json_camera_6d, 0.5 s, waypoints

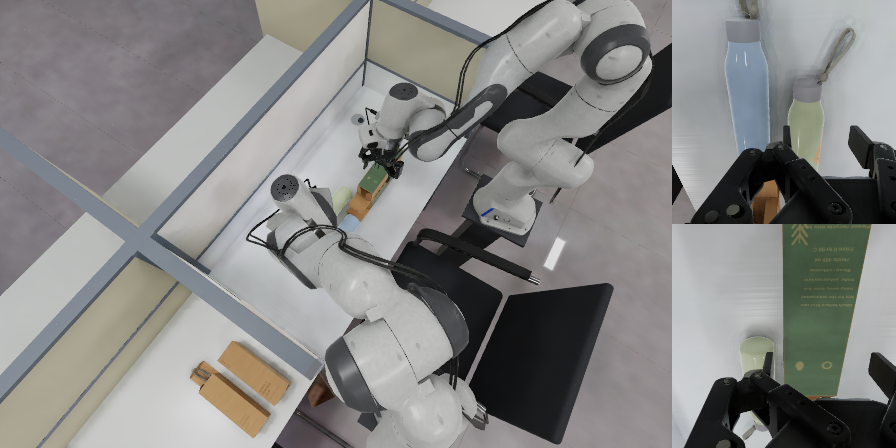R 137 -168 1162, -10 49 87, 82 53 -21, 87. L -75 -13 1109, 12 20 97, -81 -54 21, 57. Camera 1166, 0 -36 -93
{"right": {"position": [0.137, -0.168, 1.162], "rotation": [0.563, -0.689, 0.457, 0.820, 0.534, -0.206], "gripper": 0.087}, "left": {"position": [-0.075, -0.013, 1.109], "rotation": [-0.568, 0.817, -0.100, -0.814, -0.540, 0.214], "gripper": 0.057}}

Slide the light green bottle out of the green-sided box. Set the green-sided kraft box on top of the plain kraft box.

{"right": {"position": [0.134, -0.190, 1.107], "rotation": [0.561, -0.674, 0.481, 0.820, 0.533, -0.209], "gripper": 0.088}, "left": {"position": [-0.075, -0.013, 1.108], "rotation": [-0.569, 0.817, -0.099, -0.813, -0.540, 0.215], "gripper": 0.057}}
